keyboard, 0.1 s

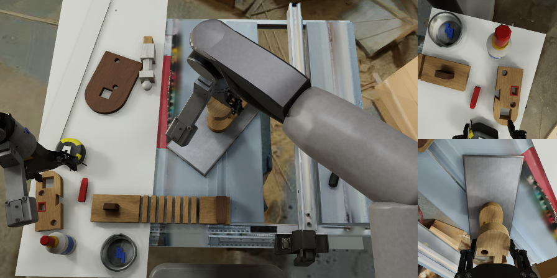R 31 808 365, 10 99 14, -78 -1 63, 55. L -327 837 215, 9 99 -8, -97 7 -25, 70. Camera 909, 0 95 33, 100 0 0

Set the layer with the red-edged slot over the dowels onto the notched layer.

R> d1 r1 w1 x41 L> a5 f1 s2 e1 j1
